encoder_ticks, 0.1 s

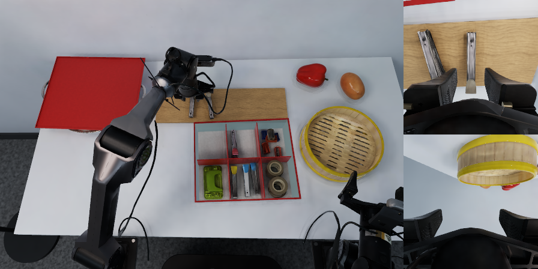R joints -24 1 1 9 20 -9, 169 -360 155, 89 -35 -29, 37 93 -1, 98. L joints -24 132 -116 2 69 -21, 465 100 66, 14 0 -99, 5 100 0, 37. Camera 10 15 854, 38 6 -92, 2 -100 -5
1775,2055,2064,2145,2271,1945,98,1773,3547,726,2065,2835,1808,37

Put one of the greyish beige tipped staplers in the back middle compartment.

1775,2055,2064,2145,2271,1945,99,1776,3568,767,2058,2777,1812,38
